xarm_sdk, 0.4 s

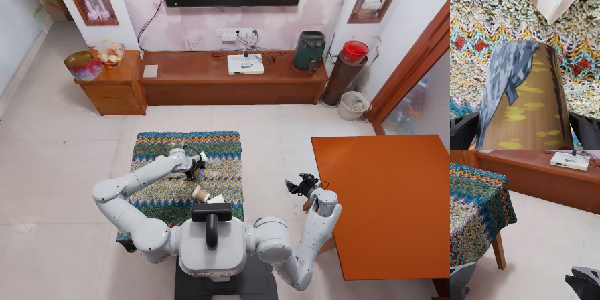R 354 -397 183, 75 34 -57, 40 -92 -1, 79. L 444 112 135, 30 -23 -93, -8 96 -27, 69. Camera -163 -47 1362, 51 0 -86, -1 -100 -1
right.set_servo_cartesian([353.5, -397.5, 182.7, -179.0, -55.3, 22.9])
right.set_gripper_position(850)
left.set_servo_cartesian([443.8, 111.8, 135.0, -164.0, 15.5, -170.8])
left.set_gripper_position(749)

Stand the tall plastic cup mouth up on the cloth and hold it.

left.set_servo_cartesian([438.0, 129.3, 135.6, -163.7, 30.8, -178.7])
left.set_gripper_position(721)
